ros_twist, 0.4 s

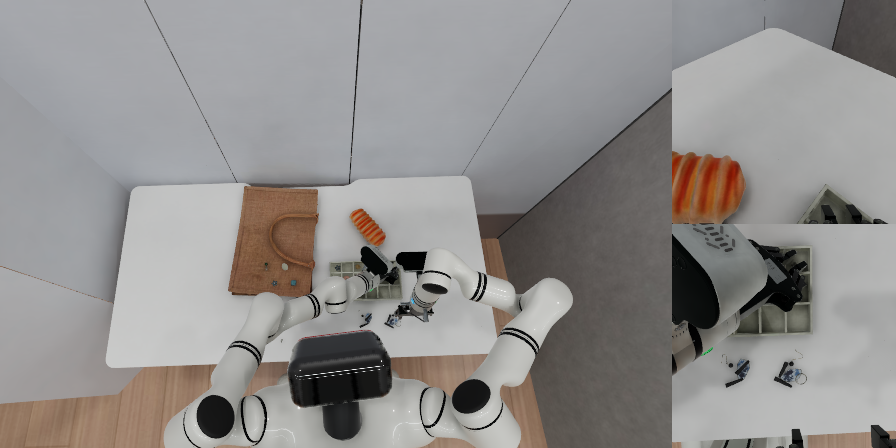R 213 -203 181, -11 0 -99, 0 -100 0, 59. L 382 -182 44, 41 -58 -71, -77 -64 7, 13. Camera 68 11 1303, 35 -1 -94, -4 -100 0

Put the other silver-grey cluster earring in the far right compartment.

right_twist: {linear: {x: 0.000, y: 0.000, z: 0.000}, angular: {x: 0.00, y: 0.00, z: 0.00}}
right_gripper: {position: 0.059}
left_twist: {linear: {x: -0.023, y: 0.033, z: 0.071}, angular: {x: 0.07, y: 0.09, z: 0.07}}
left_gripper: {position: 0.017}
